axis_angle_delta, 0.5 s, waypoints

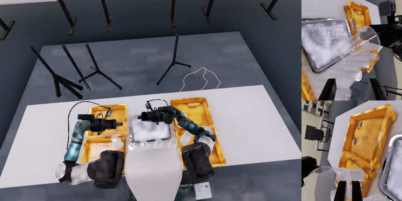R 363 68 269, 21 86 -47, 23 -51 -83, 8. L 306 216 307, 17 -82 -55, -28 -58 77, 48. Camera -145 6 1334, 52 -2 -85, -9 -100 -2

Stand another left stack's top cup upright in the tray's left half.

right position: -0.5 0.3 -1.2; rotation: -0.91 -0.38 0.17 15.7; gripper: 0.5
left position: -2.3 1.1 -1.1; rotation: 0.67 -0.45 -0.59 19.2; gripper: 4.8
